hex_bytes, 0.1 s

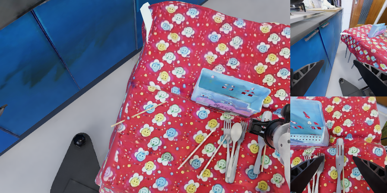R 350 900 188, 8 93 35, 96 2 -28, 82. L -403 792 253, 55 56 62, 74 1 -67, 82. Camera 950, 0 95 31, 100 0 0

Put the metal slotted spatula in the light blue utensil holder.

7F781D8077E17EC815000800800800800800800000
